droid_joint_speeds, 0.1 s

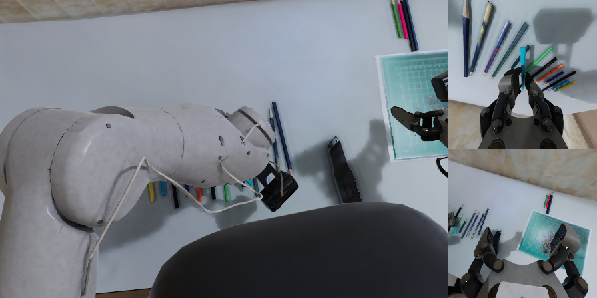R joints -108 -78 124 -133 -50 -30 63, 358 -344 201, 78 23 -58, 29 -96 1, 121. L joints -22 -105 56 -88 32 -27 -17, 308 -9 44, 1 1 -100, -59 81 0, 6. Camera 192 25 1008, 15 -2 -99, -16 -99 0

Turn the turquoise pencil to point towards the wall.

[0.00, 0.00, 0.00, 0.00, 0.00, 0.00, 0.00, 0.00, 0.02, -0.02, 0.03, 0.02, 1.92, -0.14, 1.11, 1.00]
